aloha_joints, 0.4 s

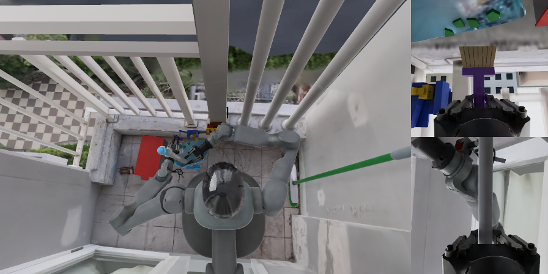R joints 9 68 -65 95 -120 -13 51, 196 226 508, -63 77 -10, -77 -63 -9, 23. L joints 104 -35 -24 -112 137 16 17, 402 319 292, 93 -15 -34, 16 99 -2, 20. Camera -11 6 1834, 26 7 -96, 4 -100 -7
[1.821, -0.608, -0.412, -1.948, 2.387, 0.281, 0.293, 0.21, 0.149, 1.183, -1.130, 1.661, -2.093, -0.221, 0.897, 0.24]

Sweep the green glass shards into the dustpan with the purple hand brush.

[1.866, -0.624, -0.414, -2.046, 2.400, 0.203, 0.408, 0.00, 0.149, 1.183, -1.130, 1.661, -2.093, -0.221, 0.897, 0.00]
